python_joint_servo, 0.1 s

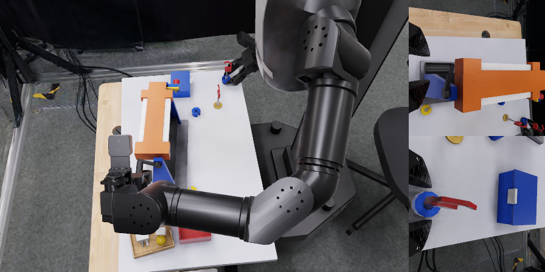R joints 57 -22 8 -103 -19 -6 -11, 120 -281 18, 67 0 -74, 0 -100 1, 43. L joints -46 62 -51 -86 20 5 -76, 450 253 288, -6 -64 -77, -99 10 0, 31. Camera 312 724 1192, -5 -53 -85, -99 10 0
right.servo_j([0.990, -0.379, 0.134, -1.790, -0.328, -0.098, -0.185])
right.gripper.move(0.043)
left.servo_j([-0.803, 1.091, -0.892, -1.506, 0.356, 0.096, -1.331])
left.gripper.move(0.031)

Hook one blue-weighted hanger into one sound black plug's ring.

right.servo_j([0.993, -0.380, 0.136, -1.791, -0.328, -0.099, -0.187])
right.gripper.move(0.045)
left.gripper.move(0.032)
